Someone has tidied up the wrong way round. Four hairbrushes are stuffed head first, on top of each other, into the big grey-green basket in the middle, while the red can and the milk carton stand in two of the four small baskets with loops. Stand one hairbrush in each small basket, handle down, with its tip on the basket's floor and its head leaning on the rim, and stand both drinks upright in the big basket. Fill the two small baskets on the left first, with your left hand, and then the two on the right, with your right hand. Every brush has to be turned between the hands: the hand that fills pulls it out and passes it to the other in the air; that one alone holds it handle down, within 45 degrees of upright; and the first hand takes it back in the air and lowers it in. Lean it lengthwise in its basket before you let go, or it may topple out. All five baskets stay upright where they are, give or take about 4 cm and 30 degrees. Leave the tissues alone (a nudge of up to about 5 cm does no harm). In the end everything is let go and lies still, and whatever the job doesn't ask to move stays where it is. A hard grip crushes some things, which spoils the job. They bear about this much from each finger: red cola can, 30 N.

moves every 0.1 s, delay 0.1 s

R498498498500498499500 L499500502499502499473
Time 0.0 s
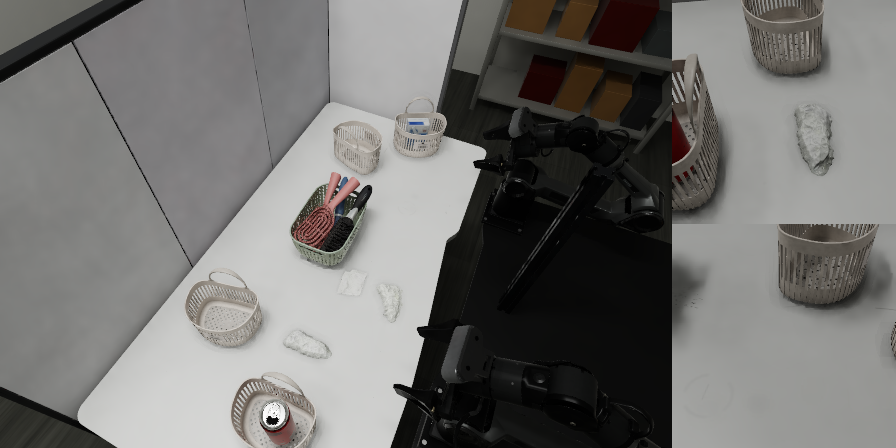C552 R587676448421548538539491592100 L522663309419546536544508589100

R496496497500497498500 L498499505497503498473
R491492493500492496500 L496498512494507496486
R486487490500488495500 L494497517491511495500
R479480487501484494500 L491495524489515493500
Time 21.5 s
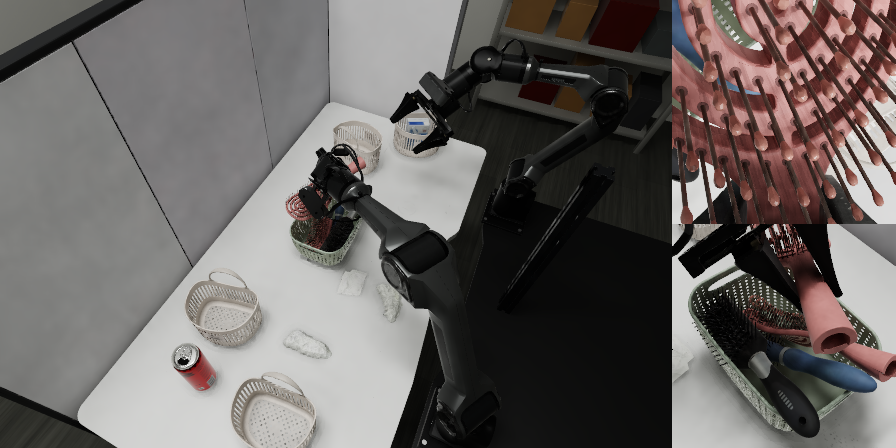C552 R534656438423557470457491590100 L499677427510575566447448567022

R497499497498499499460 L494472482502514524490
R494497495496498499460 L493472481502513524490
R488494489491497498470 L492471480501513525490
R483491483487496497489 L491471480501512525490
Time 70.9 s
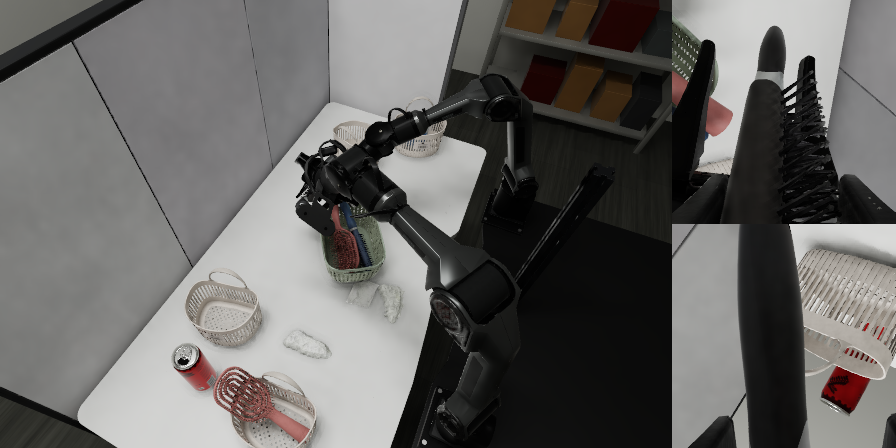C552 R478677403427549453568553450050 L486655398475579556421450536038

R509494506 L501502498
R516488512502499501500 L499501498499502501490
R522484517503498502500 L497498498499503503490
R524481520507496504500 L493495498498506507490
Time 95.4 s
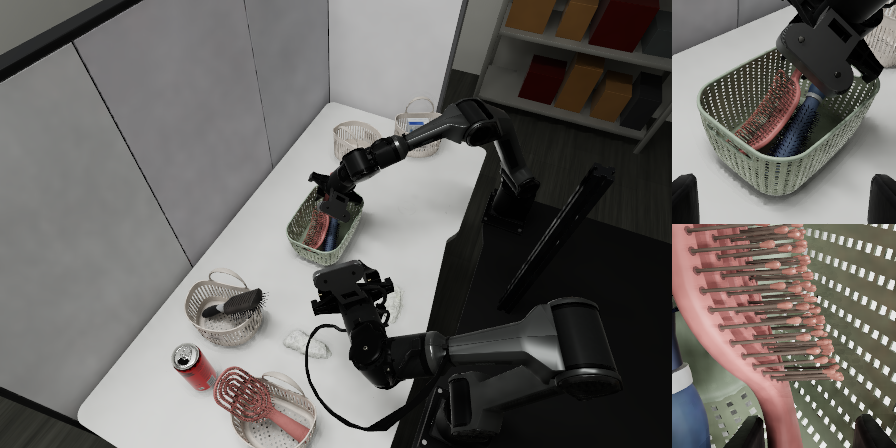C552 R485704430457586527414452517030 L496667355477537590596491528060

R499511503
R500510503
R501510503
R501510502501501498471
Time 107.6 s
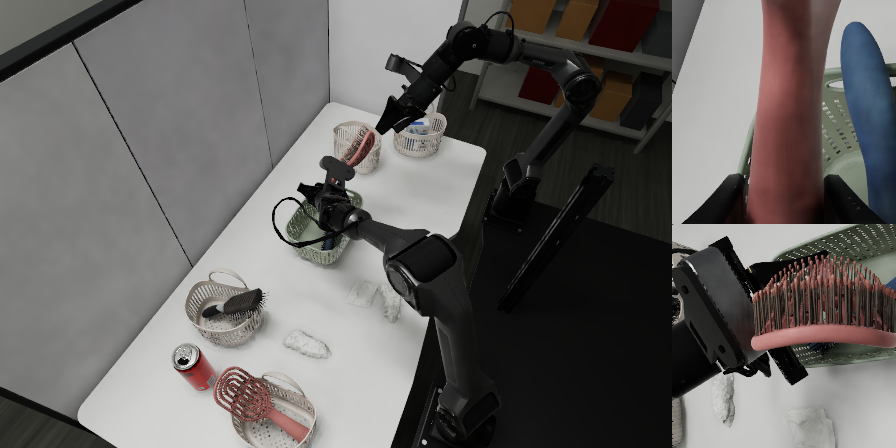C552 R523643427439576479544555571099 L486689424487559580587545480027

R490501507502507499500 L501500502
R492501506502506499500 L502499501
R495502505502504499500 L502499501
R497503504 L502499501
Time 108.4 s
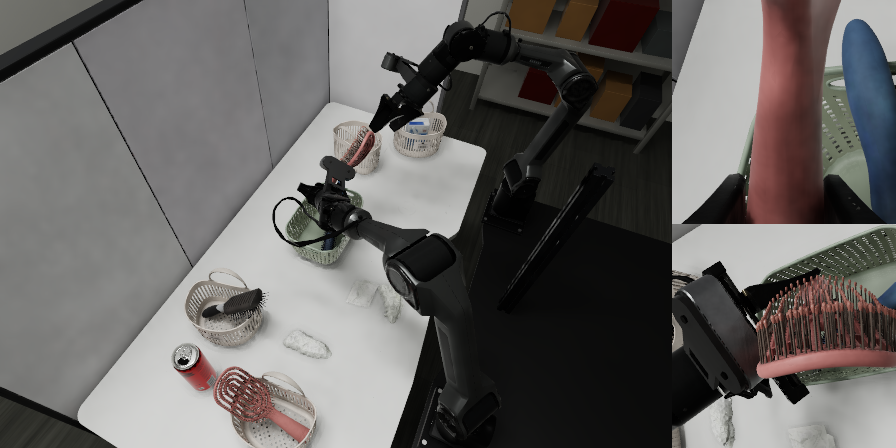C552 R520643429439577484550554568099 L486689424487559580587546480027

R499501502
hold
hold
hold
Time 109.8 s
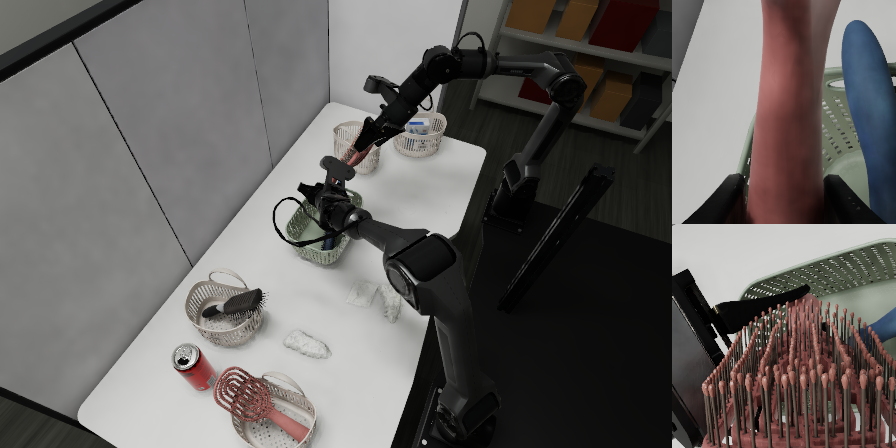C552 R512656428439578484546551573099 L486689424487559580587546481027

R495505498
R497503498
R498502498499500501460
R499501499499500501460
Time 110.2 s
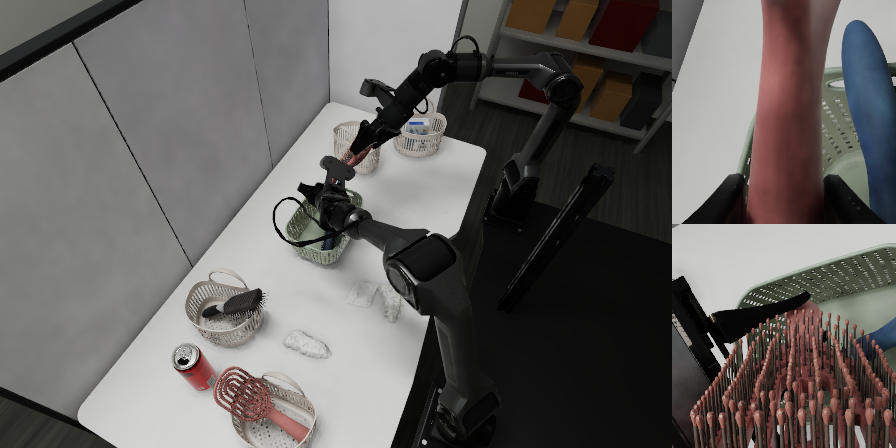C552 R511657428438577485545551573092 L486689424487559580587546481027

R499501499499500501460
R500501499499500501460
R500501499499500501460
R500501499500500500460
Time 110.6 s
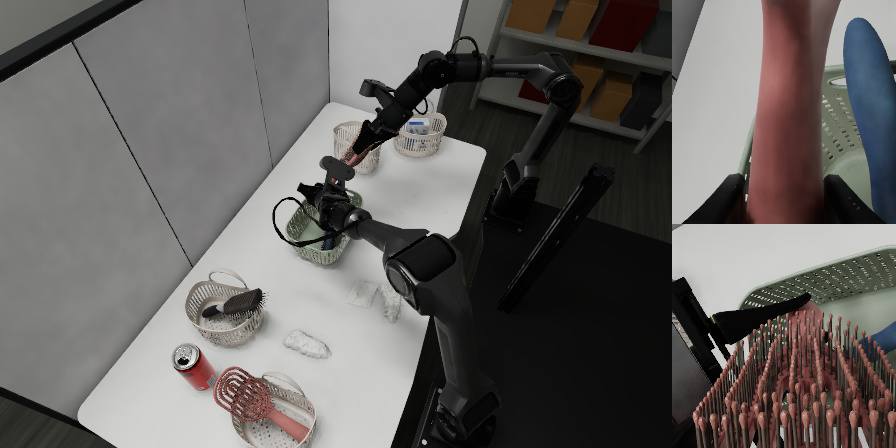C552 R510658428438577484545551573071 L485690424486559580587546481027

L502500501500501500526
L502500501500501499526
L502500501500501499521
hold
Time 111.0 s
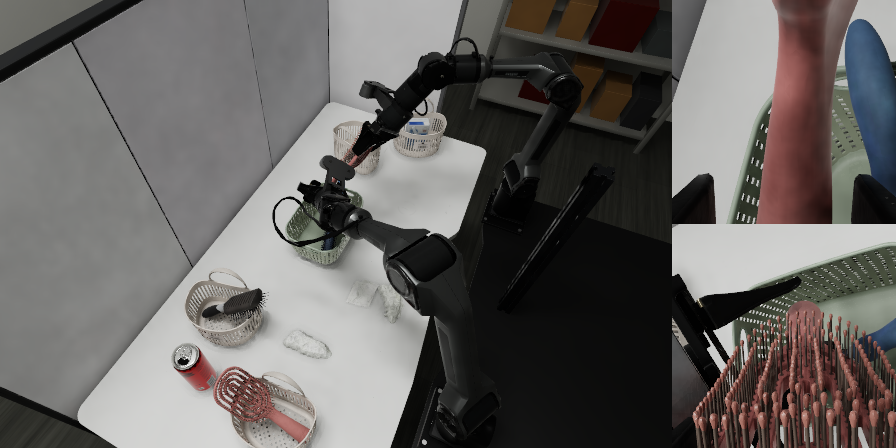C552 R510658428438577484545551573071 L485689425486559580587546481051

R500498500 L500502499
R500498500
R500498500
R500498501 L501498495
R500498501 L502494490
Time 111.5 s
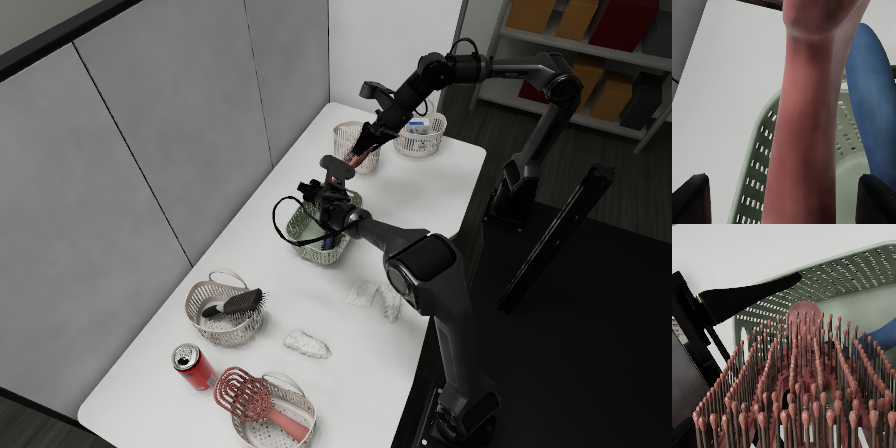C552 R510658428438577484545551573071 L486689425487559580587546481051

R498494503501500502490 L501488476500499499500
R496489505502500503490 L500486465500498498500
R496489505502500502490 L498490469499498498500
R494484508504501503490 L496491467500497496500
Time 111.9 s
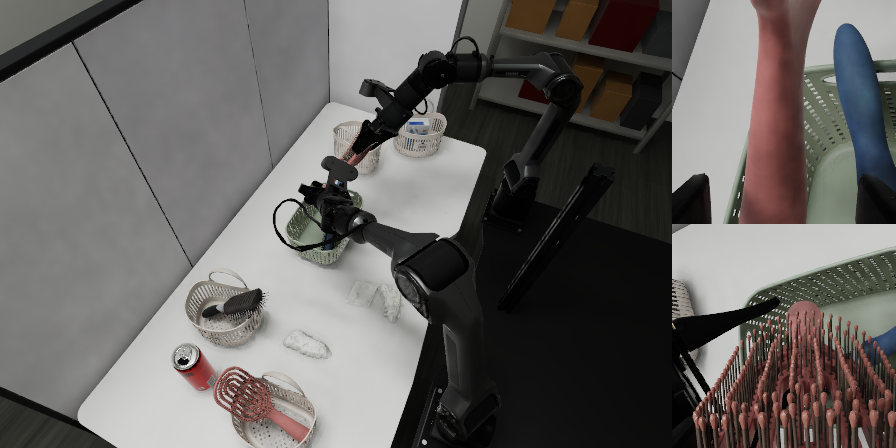C552 R509656428437576484544552573071 L486683417487558580587545482051

R492481511505501504490 L496492463500496493500
R490478514506501505490 L497493458500495491500
R493485511505501504490 L496495468500496494500
R493481514506502504490 L497497468501495492500
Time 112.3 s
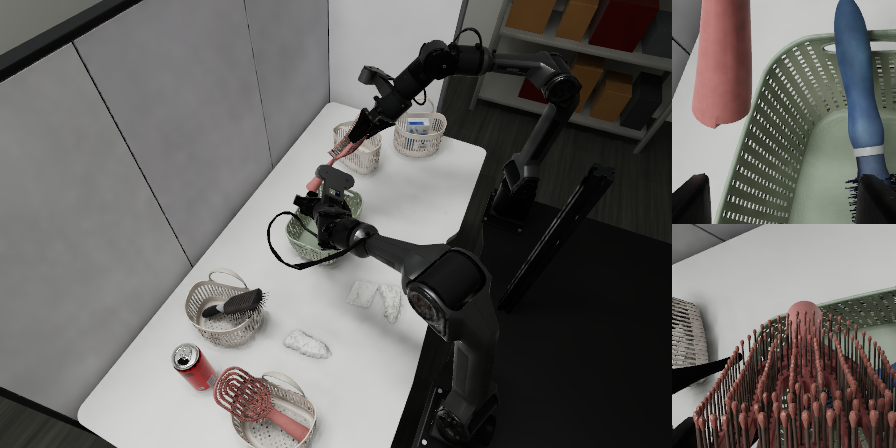C552 R507649431432573488541551576071 L485679405487558580591540486051

R491475517508503505490 L497497464502494490500
R489467520509503507490 L498497457502493488500
R492475517507503506490 L497498467502494491500
R494475518507503506490 L500497467503494491500
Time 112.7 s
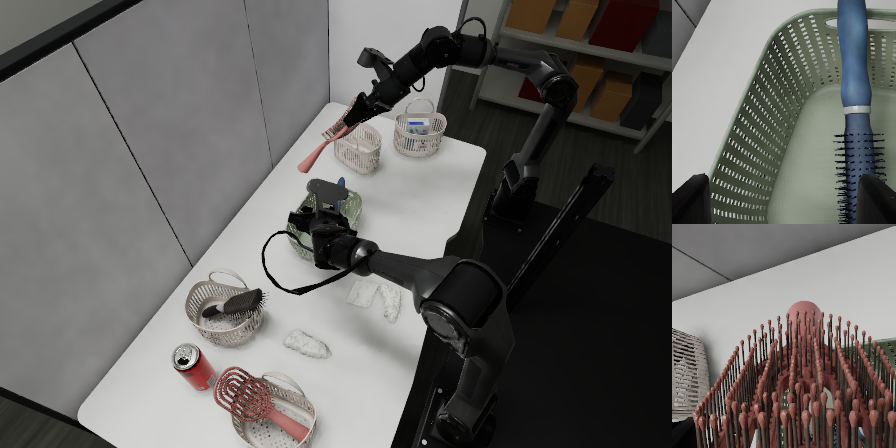C552 R504640435427568496539547579071 L483677394487558581595531493051

R494473520507504506490 L503496463504493489500
R493467523508505507490 L506495458505493488500
R495475518507504505490 L504497468504495491500
R497474519507505505490 L507496469505494491500
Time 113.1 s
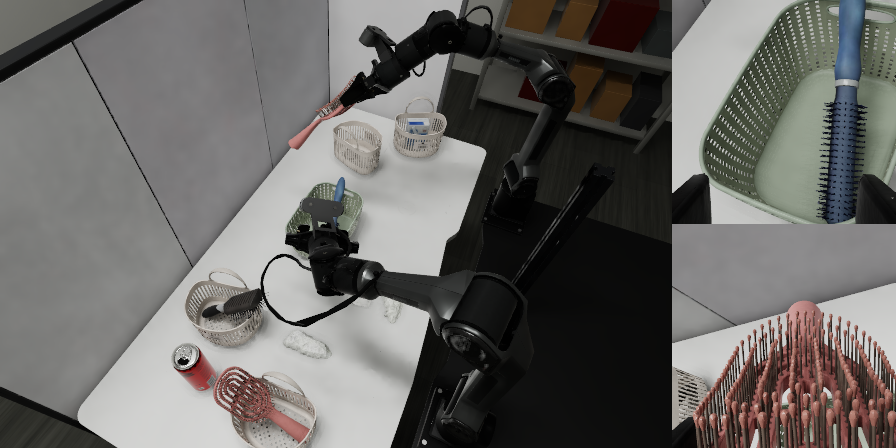C552 R502630440422563503539544581071 L484675382487555582598520502051

R497471521508506506490 L509495466506493490500
R497465524508507507490 L512493461507492489500
R500466527509508507490 L514491460509491489500
R502470529508509506490 L518490461511491488500
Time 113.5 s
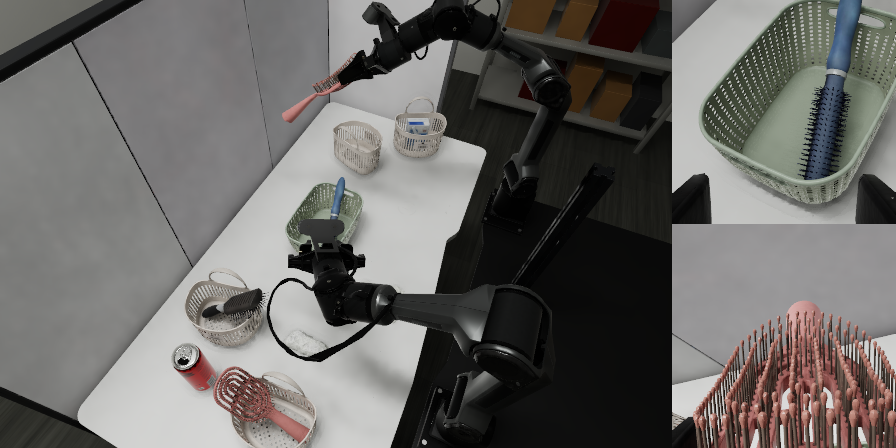C552 R501619446418556512540540582071 L487672370485551585599510512051

R502478527507508505490 L517492467511492489500
R504493530507510502490 L518491470512492490500
R505506533508512499490 L519491470512491491500
R507521532507513496490 L516493478510493493500
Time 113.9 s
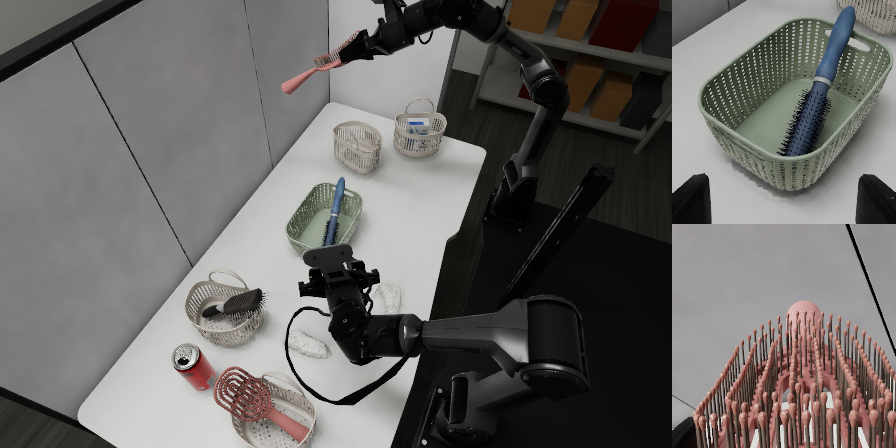C552 R502616454419553525547535581071 L493668359481542589597498522051

R510528530507512495490 L512496486507495495500
R511529526506510495490 L508498491505497496500
R512529524506509496490 L505500495503498497500
R513530523506508496490 L503501497502499497500
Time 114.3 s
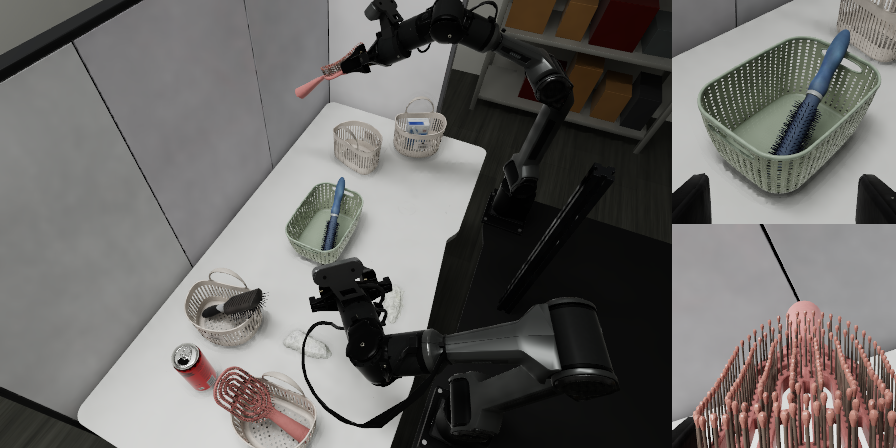C552 R505628462428558537559525576071 L496666355478537590596493526051

R515531523506508496490 L502502499
R516531521507507496490 L501502499
R518531520507506495490 L501502499
R518531518507505495490 L501502499
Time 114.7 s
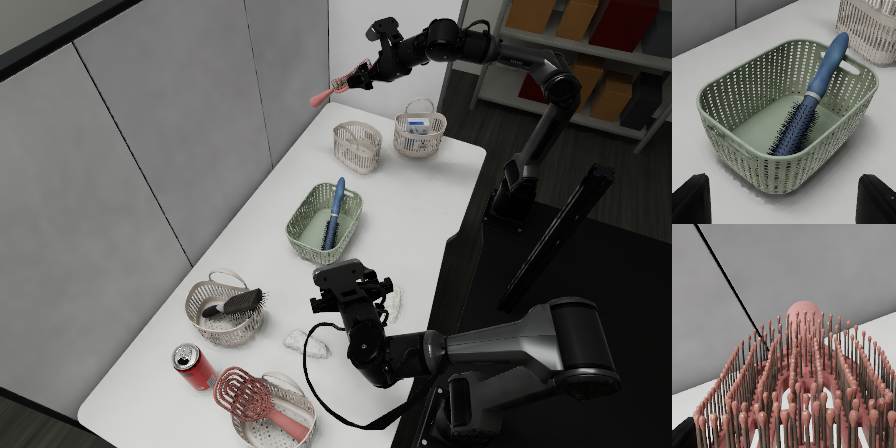C552 R510641468436561546567515573071 L496666355478537590596492526051

R520532517507504495490 L501502499
R520531515506503496490
R519528514506502496490
R514518511505502498490
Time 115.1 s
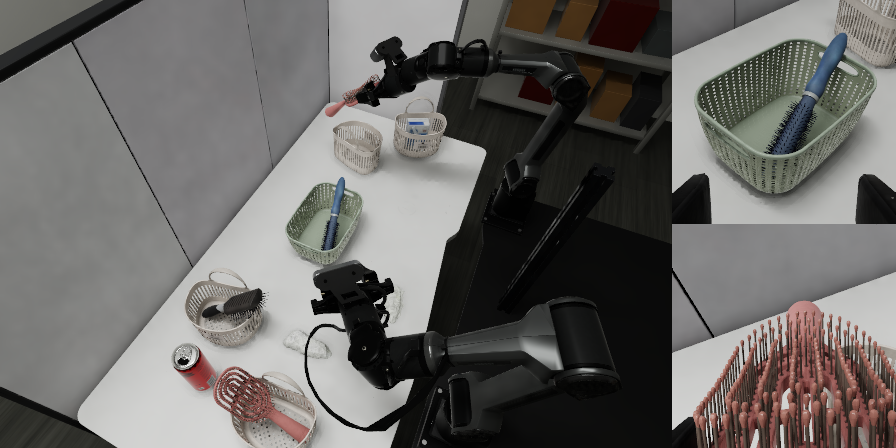C552 R517653472443563552571506571071 L496666354478536591596491527051

R512514509504501498490
R512512508504501499490
R511512507503501499490
R510510506503501499490
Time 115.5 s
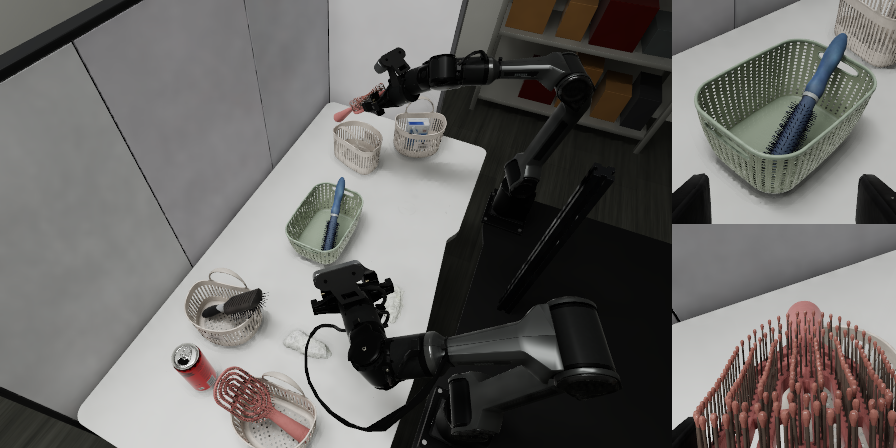C552 R521659474446564555572501570071 L496666354478536591596491527051

R508507506
R507505505503500500490
R506504505
R506504504502500500490
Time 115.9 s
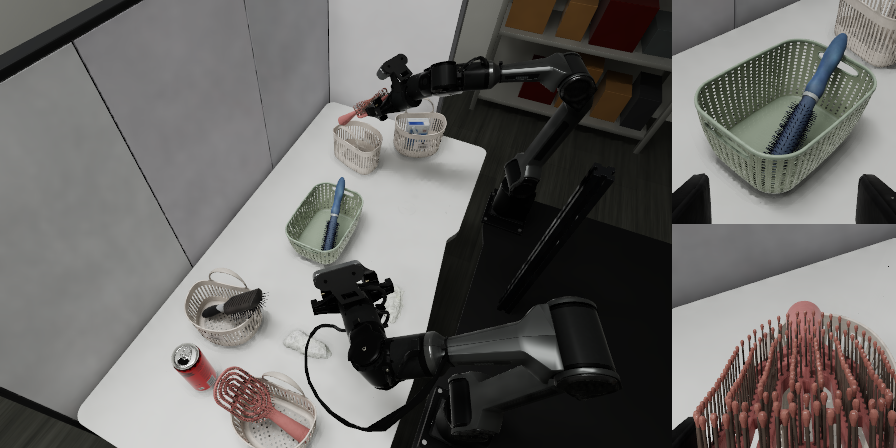C552 R523662475447564556572499570071 L496666354478536591596491527051

R507504504
R507504504502500499490
R505501504
R503499504
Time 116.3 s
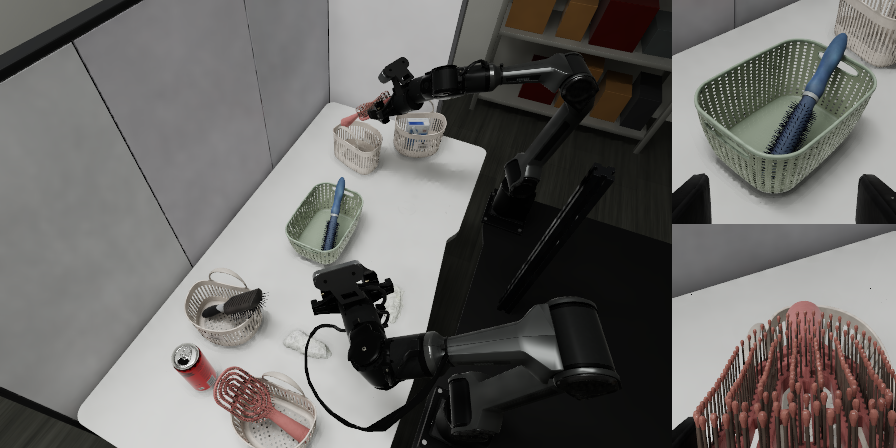C552 R524664475448564556572497570071 L496667354478536591596491527051

R503498503
R503498503
R503498503
R503498503
R502498503
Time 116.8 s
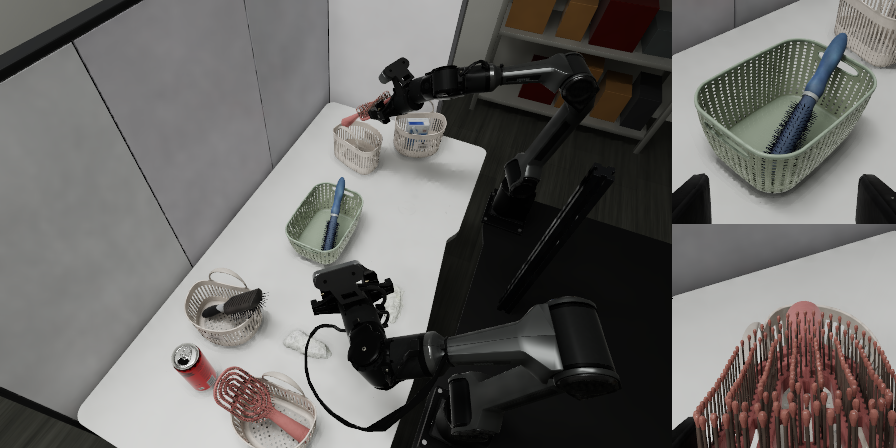C552 R525664475448564557572497569071 L496667354478536591596491527051

R501499502
hold
hold
hold
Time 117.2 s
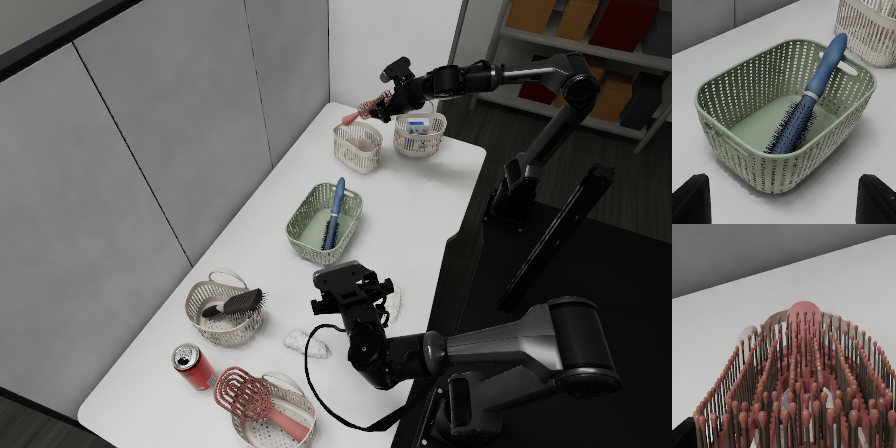C552 R525663476448563557572497570071 L496667354478536591596491527051

R499508500
R499516501
R498528502
R497538502
R496541502500500500490
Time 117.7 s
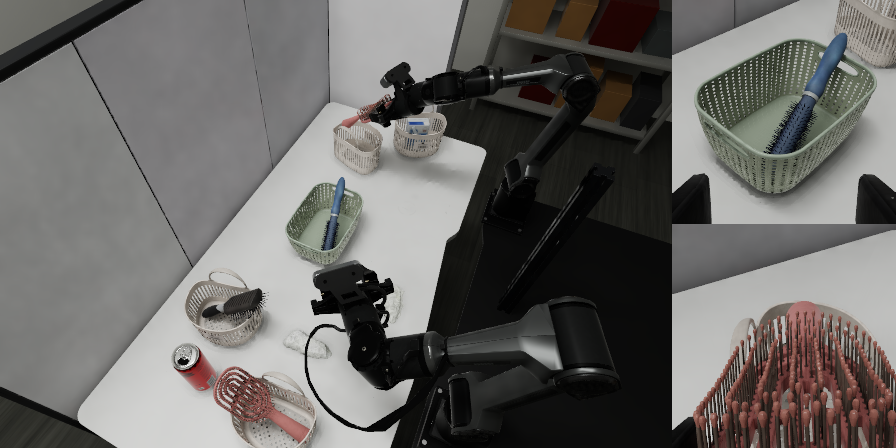C552 R525670476447562557572497569071 L496667354478536591596491527051

R496544502
R496541502
R497537502500501500490
R498529502
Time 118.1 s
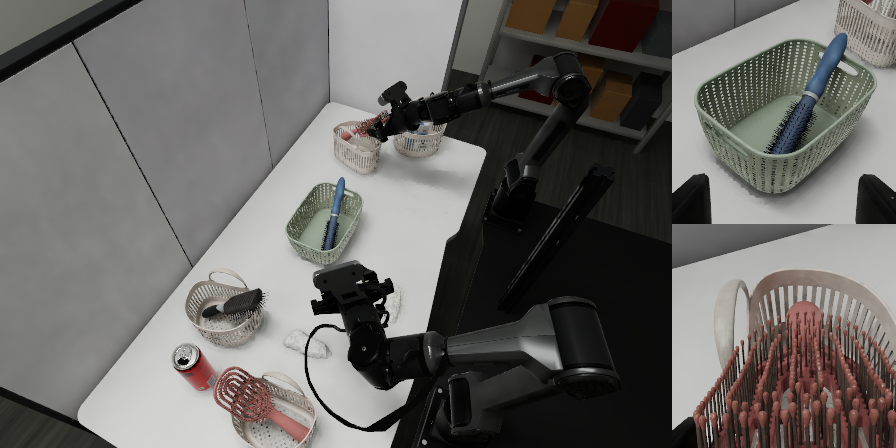C552 R524682477446562557572498570071 L496667354478536591596491527051

R498524502
R498521502
R499519502
R500517502
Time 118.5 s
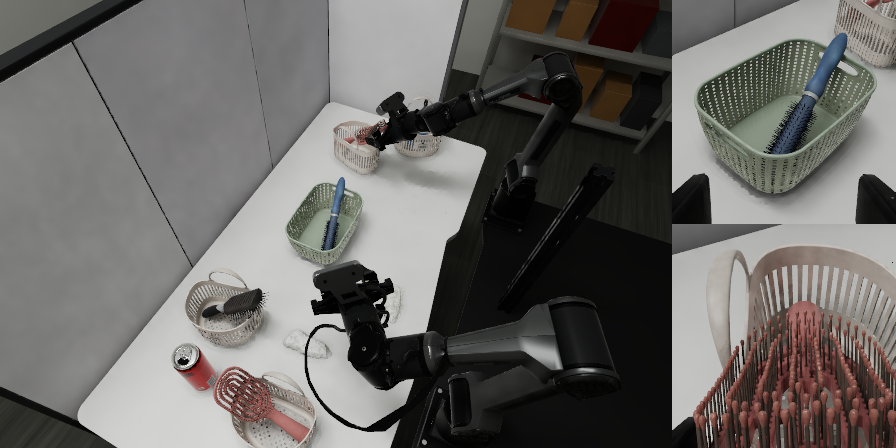C552 R523688477445561557571499570071 L496667354478536591596491527051

R500516502
R500514502
R500514502
R501514502
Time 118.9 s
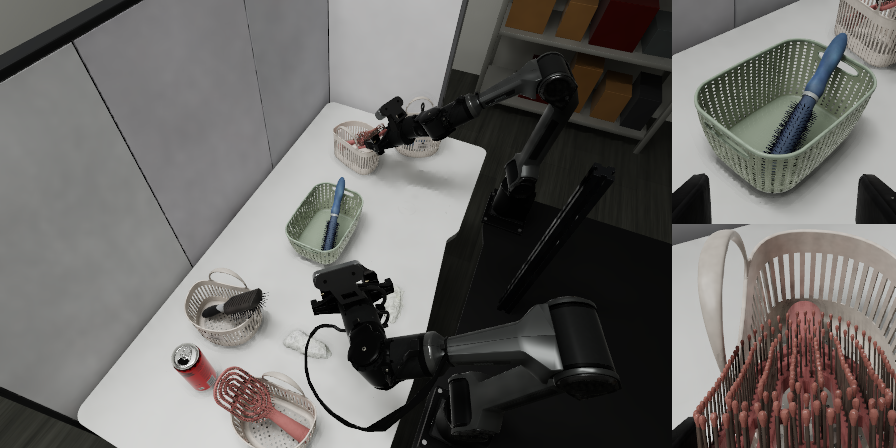C552 R523691477445561557572499570071 L496667354478536591596491527051

R501514502
R501511502
R501508502
R501507501500501498524
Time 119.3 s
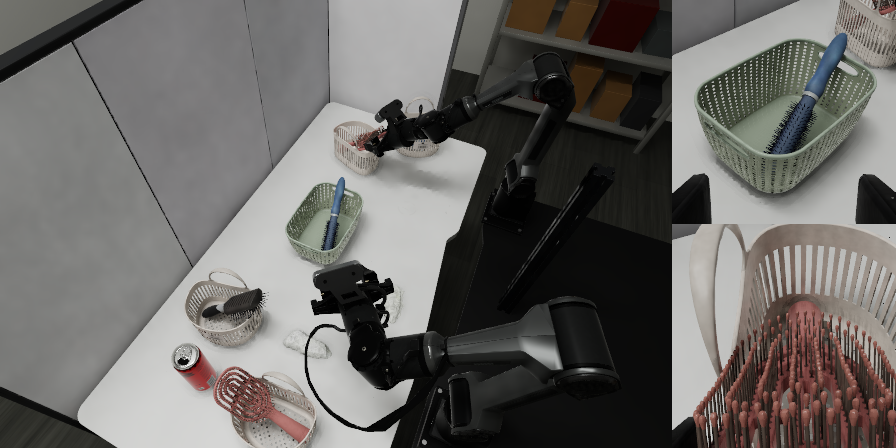C552 R523693477445561557572499570071 L496667354478536591596491527051

R502507501500501498524
R502507501500501498520
R502507501
R502506501
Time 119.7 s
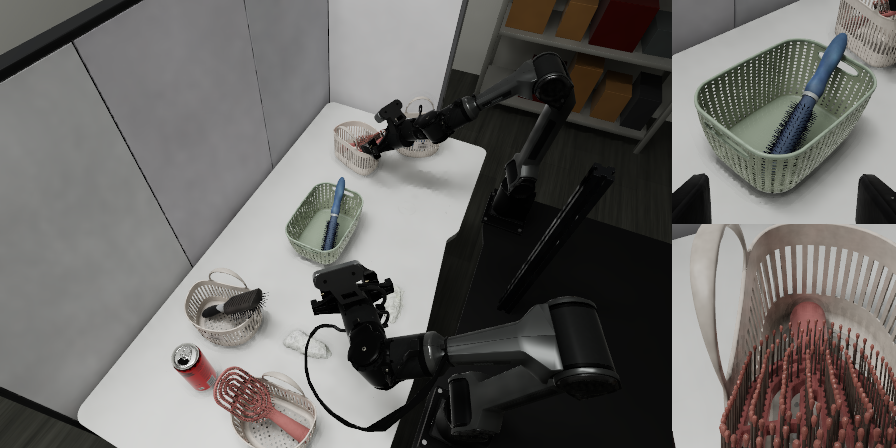C552 R523693477445562557572499570094 L496667354478536591596491527051

R502504501
R501502501
R501501501
hold
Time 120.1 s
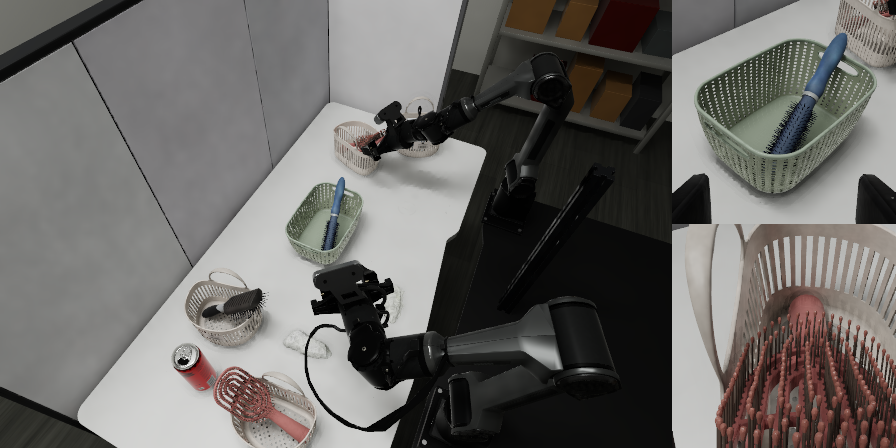C552 R523694477446562557572498570094 L496667354478536591596491527051

hold
hold
hold
hold
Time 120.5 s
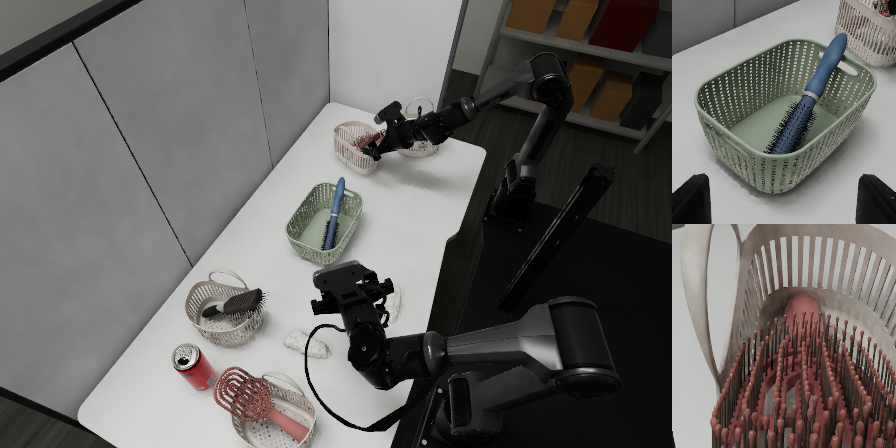C552 R523694477447562557572498569094 L496667354478536591596491527051

hold
R502497498
R504493495
R506484492499501501500
R506473488499502503500
